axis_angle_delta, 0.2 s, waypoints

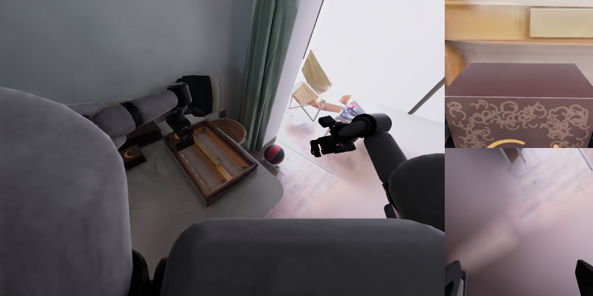R 491 -358 89, 45 -16 -88, 7 -97 22, 89. L 564 242 99, 1 1 -100, -80 -60 -2, 85. Base. Camera 61 62 543, 70 0 -72, 0 -100 0

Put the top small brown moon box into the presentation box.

right position: 0.0 0.0 0.0; rotation: 0.54 -0.32 0.78 0.1
left position: 0.0 0.0 -0.6; rotation: -0.87 0.19 0.45 0.2; gripper: 4.5
